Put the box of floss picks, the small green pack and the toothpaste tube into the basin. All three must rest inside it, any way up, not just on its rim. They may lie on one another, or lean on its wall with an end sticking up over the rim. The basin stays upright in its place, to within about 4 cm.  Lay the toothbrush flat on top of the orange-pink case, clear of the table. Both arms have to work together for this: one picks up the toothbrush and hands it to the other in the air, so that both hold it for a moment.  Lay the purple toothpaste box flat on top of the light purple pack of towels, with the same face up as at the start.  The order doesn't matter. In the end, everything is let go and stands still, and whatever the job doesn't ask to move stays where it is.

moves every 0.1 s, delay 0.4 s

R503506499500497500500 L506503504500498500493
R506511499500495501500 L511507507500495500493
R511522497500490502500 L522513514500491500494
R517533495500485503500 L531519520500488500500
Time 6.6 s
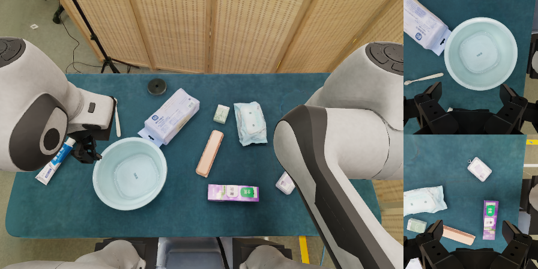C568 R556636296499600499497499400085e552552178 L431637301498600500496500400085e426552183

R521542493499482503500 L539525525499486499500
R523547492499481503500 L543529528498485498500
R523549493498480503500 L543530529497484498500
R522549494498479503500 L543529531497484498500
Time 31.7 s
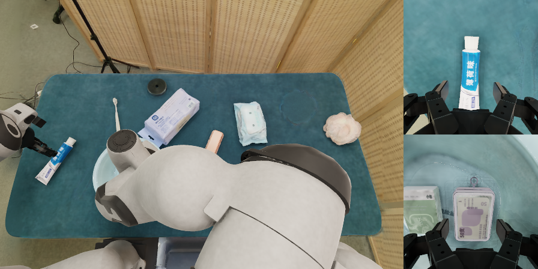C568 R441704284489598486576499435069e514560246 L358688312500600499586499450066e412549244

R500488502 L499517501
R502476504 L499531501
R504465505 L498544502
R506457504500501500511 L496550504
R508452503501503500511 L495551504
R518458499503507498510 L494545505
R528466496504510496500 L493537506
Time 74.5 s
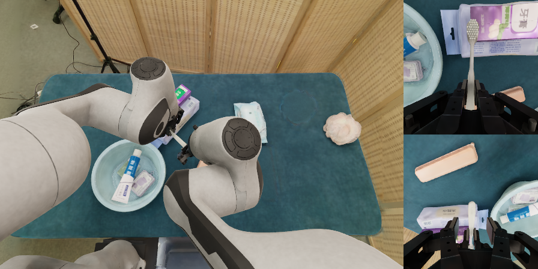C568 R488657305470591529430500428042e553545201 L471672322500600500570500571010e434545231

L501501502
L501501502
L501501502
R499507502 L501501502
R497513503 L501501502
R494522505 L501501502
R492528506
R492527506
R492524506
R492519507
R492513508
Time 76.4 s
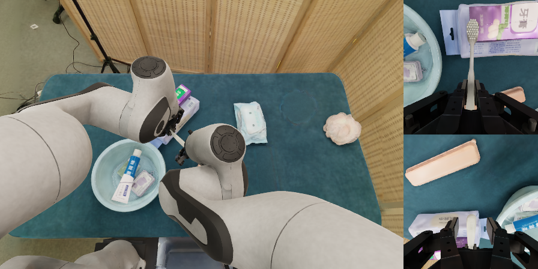C568 R485671308472592529430501428042e546544217 L471672323500600499570500571010e434545232

R495500504
R496498504
R496497503
R497497503
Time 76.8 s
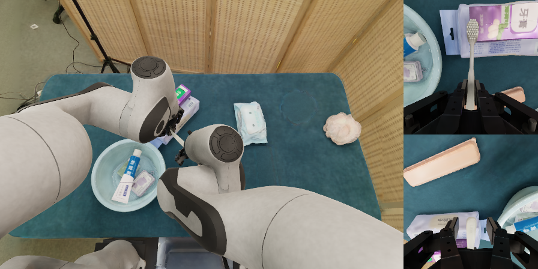C568 R485673308472592529430501428042e545544219 L471672323500600499570500571010e434545232

R497498502500500501460
R498499501499501501460
R499500500499501500460
R499501499499500500475
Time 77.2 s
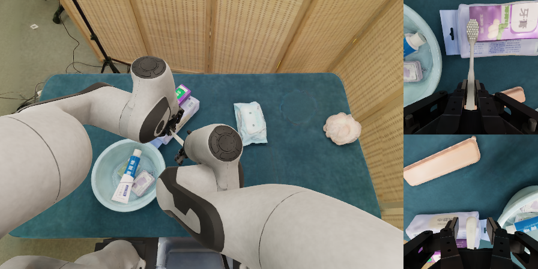C568 R484673309471591529430501428042e545544220 L471672323500600499570500571010e434545232

R499501499499500500486
R500501499499500500486
R500501499499500500486
hold
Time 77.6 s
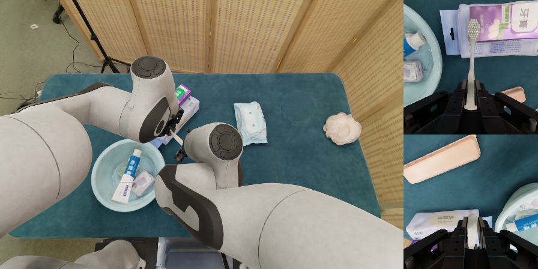C568 R484672310471591529430500428014e545544220 L471672323500600499570500571010e434545232

hold
hold
hold
hold
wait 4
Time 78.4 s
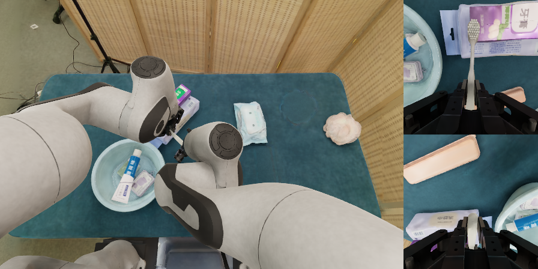C568 R484672310471591529430500429014e545544220 L471672323500600499570500571010e434545232

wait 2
L501499500501500500532
L501499500501500500532
L501499500501500500532
L500499499500500500521
R501497503 L499499499500500500509
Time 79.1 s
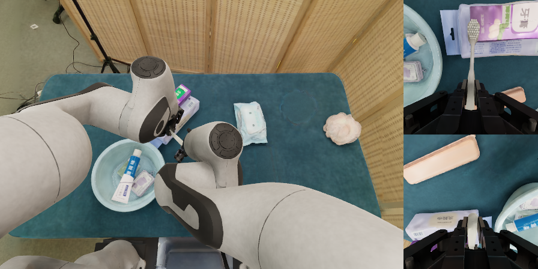C568 R484672310471591528430500429014e544544220 L471672323500600499570501571010e434545232

R501495504 L498500499
R501495504 L498500499
R501495504 L498500499
R502496503 L498500499
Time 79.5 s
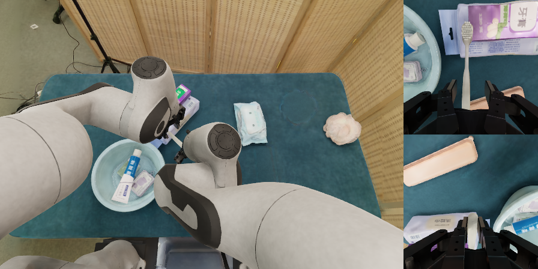C568 R483674308471592527431499428014e544544220 L472672323500600500571500571042e434545232

R502497501 L498500499
R501498500 L498500499
R501499499 L498500499
R501499499 L496497501
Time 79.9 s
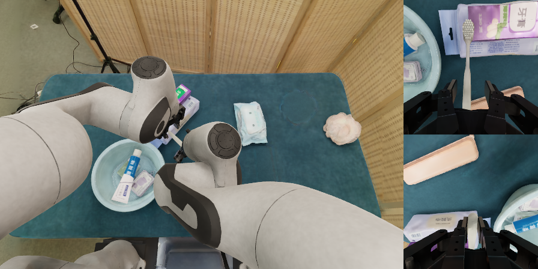C568 R483673309471591528430500428014e544544220 L472672323500600500571500571041e434545231

R501499499 L494493503
R501499499 L490486508
R501499499 L486479512
R501499498 L482473516
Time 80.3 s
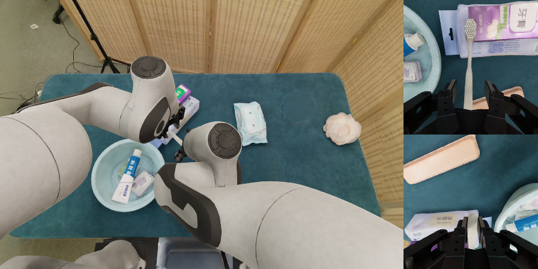C568 R483673310471591528430500428014e544544221 L472672323500600500570500571041e434545231

R501499498 L479469519
R504501501500493500490 L476468517
R507504504500486500490 L474469514
R510506507500479500490 L472471510
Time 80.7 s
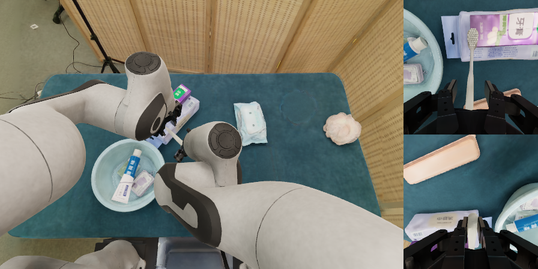C568 R484673310471591528430500428014e544544221 L468668326501600501570499572041e433544229

R509507509499475500490 L471472507
R507508512499473500490 L473475505
R506509513499473500490 L476477503
R506512514499473500490 L484484502
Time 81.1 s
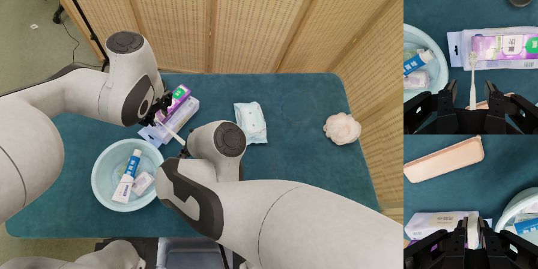C568 R487673310468591526438501422014e545544221 L461659330501600501570499572041e431544226

R506515514499473500490 L491491502
R507518516498473499490 L496496501
R509519517498473499490 L499499501
R511520518498473498490 L499500502
